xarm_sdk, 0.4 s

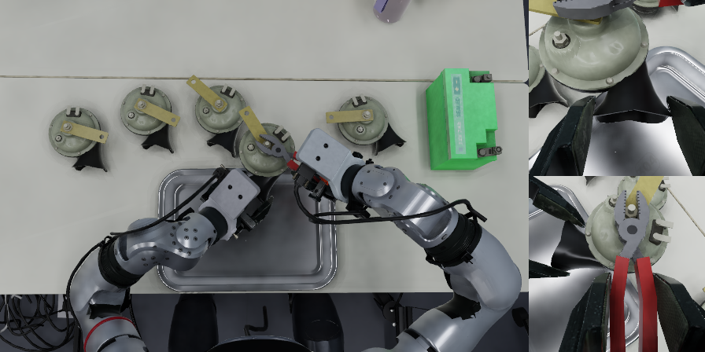R 304 -67 154, 39 59 -71, 83 -55 0, 30. L 277 5 108, 55 -57 -61, -71 -70 1, 54. Camera 150 0 915, 18 -1 -98, -2 -100 1
right.set_servo_cartesian([303.7, -66.6, 153.7, -179.9, -45.0, 56.5])
right.set_gripper_position(310)
left.set_servo_cartesian([276.7, 4.7, 108.1, 179.0, -52.1, -44.6])
left.set_gripper_position(559)

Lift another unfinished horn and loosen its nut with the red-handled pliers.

right.set_servo_cartesian([320.1, -74.3, 154.6, -179.5, -45.3, 72.8])
right.set_gripper_position(0)
left.set_servo_cartesian([286.2, 23.0, 108.3, 179.4, -52.1, -63.6])
left.set_gripper_position(135)
